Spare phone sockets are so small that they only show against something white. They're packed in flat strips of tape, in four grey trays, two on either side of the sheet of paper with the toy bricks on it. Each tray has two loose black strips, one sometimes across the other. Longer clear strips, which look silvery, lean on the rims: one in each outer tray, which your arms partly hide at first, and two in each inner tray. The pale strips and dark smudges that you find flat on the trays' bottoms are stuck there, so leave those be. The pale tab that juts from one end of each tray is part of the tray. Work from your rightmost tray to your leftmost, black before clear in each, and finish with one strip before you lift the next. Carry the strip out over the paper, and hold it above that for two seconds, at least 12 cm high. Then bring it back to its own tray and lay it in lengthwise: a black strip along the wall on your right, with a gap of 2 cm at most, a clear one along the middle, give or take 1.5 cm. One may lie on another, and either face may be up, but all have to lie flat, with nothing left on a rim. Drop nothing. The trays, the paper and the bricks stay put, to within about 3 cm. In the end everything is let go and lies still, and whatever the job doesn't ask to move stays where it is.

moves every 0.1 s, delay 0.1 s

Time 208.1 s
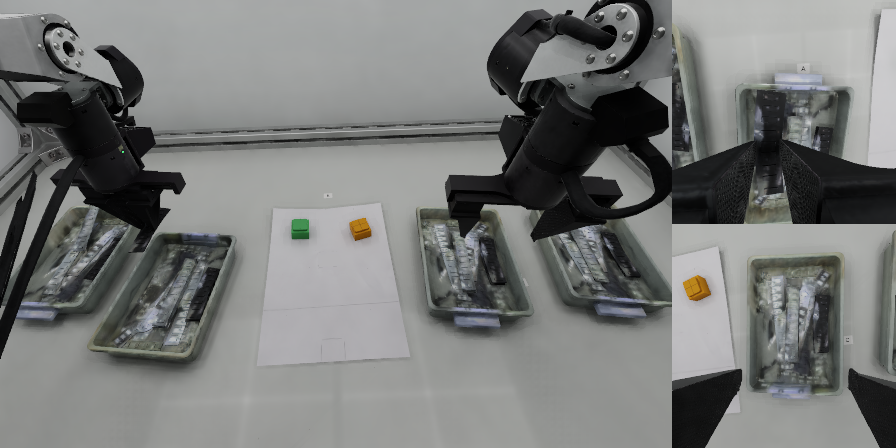C547 R550578319502598518600499491088 L426588332499600499600501494021

L464508503
L464508503
L464509503
L464509503
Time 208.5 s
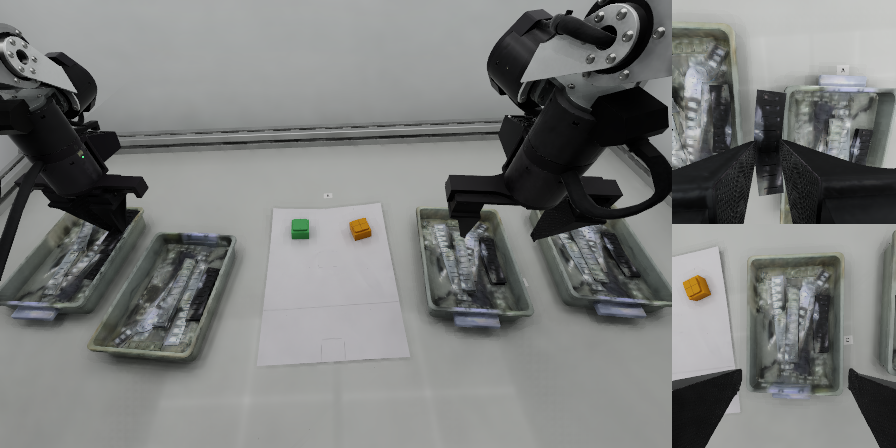C547 R550578319502598518600499491088 L412590333499600500600501494021

L464509504
L473516504
L482520504
L489519501
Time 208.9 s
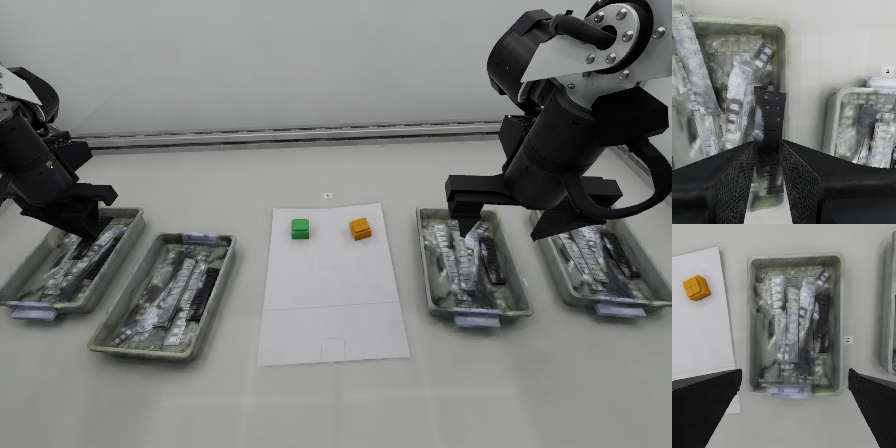C547 R550578319502598518600499491088 L400595334498600500600502495021

L495518499
L498515499
L500514499
L501512499
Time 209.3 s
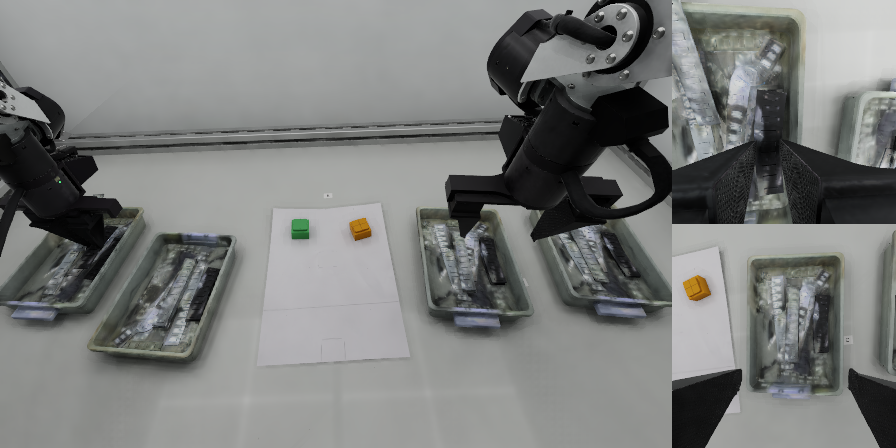C547 R550578319502598518600499491088 L399601335499600500600502494021

L501510499
L500509499
L500509499
L500508499
